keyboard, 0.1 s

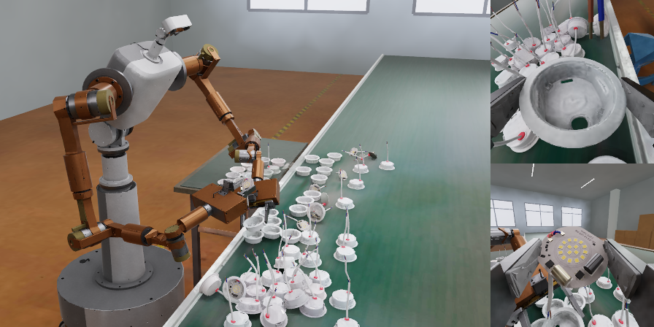R 2 615 1479, 72 -21 66, 67 2 -74, 48. L 30 761 1534, -7 48 -87, -95 25 21, 71. Camera 874, 0 34 94, 100 0 0

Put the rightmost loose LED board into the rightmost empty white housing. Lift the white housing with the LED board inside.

R> r2 w2 q1 l2 x3 L> a3 r14 s1 x2
